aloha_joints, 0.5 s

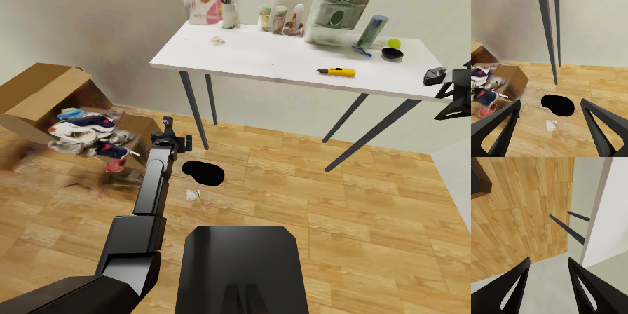R joints -51 71 38 -81 -57 69 83, 525 -509 81, 26 -20 -95, 91 -29 31, 61. L joints 6 -9 0 87 1 0 -35, 609 277 -154, 84 10 -53, 2 -99 -15, 99. Torso joints 120. Base. Camera 217 25 351, 50 0 -87, 0 -100 0
[0.104, -0.165, -0.004, 1.514, 0.017, 0.007, -0.614, 0.99, -0.885, 1.231, 0.660, -1.415, -0.987, 1.204, 1.447, 0.61, 0.120, 0.000, 0.000, 0.000]

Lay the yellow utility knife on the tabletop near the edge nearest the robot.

[0.104, -0.165, -0.004, 1.514, 0.017, 0.007, -0.614, 0.99, -0.885, 1.231, 0.660, -1.415, -0.987, 1.204, 1.447, 0.62, 0.120, 0.025, 0.001, 0.026]
